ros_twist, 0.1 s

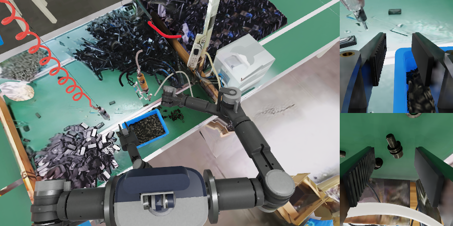R 594 -199 24, 42 -49 -76, 76 65 1, 42. L 403 224 118, 77 35 -54, 37 -93 -6, 28. Camera 13 -36 1282, 36 -1 -93, -6 -100 -1

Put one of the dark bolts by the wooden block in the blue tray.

right_twist: {linear: {x: -0.003, y: -0.009, z: 0.003}, angular: {x: 0.03, y: 0.00, z: 0.00}}
right_gripper: {position: 0.044}
left_twist: {linear: {x: 0.000, y: 0.000, z: 0.000}, angular: {x: 0.00, y: 0.00, z: 0.00}}
left_gripper: {position: 0.030}
